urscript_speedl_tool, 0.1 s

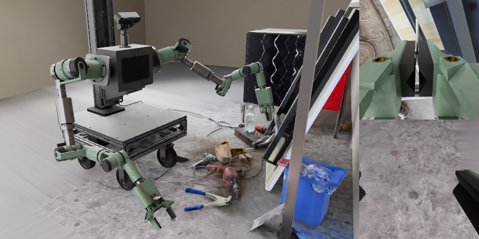R -48 828 1044, 58 67 -47, -64 1 -77, 75. L 559 670 1858, 26 96 -13, 73 -28 -62, 3. Base. Camera 1028, 0 34 94, 100 0 0

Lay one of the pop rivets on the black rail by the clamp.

speedl(in_tool([0.000, 0.000, 0.000, 0.00, 0.00, 0.00]), a=5) # right
rq_move(0) # right
speedl(in_tool([-0.057, 0.187, -0.078, -0.04, 0.12, -0.70]), a=5) # left
rq_move(255) # left
set_base([0.000, 0.000, 0.00])
